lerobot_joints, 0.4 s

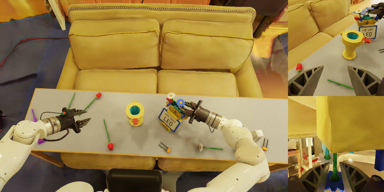R joints -8 -34 -46 -60 -66 46 -67, 515 -212 400, 47 88 -5, -88 47 -1, 16. L joints 53 23 -33 -113 -76 2 -42, 397 279 468, 52 -63 -58, -78 -63 0, 43. Camera 12 -34 1450, 46 2 -89, 4 -100 -1
{"right_j1.pos": -8.4, "right_j2.pos": -33.8, "right_j3.pos": -46.1, "right_j4.pos": -59.8, "right_j5.pos": -65.9, "right_j6.pos": 46.4, "right_j7.pos": -67.0, "right_grip.pos": 19, "left_j1.pos": 52.7, "left_j2.pos": 22.7, "left_j3.pos": -32.9, "left_j4.pos": -112.7, "left_j5.pos": -76.2, "left_j6.pos": 1.8, "left_j7.pos": -41.6, "left_grip.pos": 51}

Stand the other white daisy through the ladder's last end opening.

{"right_j1.pos": -6.3, "right_j2.pos": -27.8, "right_j3.pos": -46.8, "right_j4.pos": -58.3, "right_j5.pos": -67.5, "right_j6.pos": 44.5, "right_j7.pos": -73.7, "right_grip.pos": 22, "left_j1.pos": 52.7, "left_j2.pos": 22.7, "left_j3.pos": -32.9, "left_j4.pos": -112.7, "left_j5.pos": -76.2, "left_j6.pos": 1.8, "left_j7.pos": -41.6, "left_grip.pos": 52}
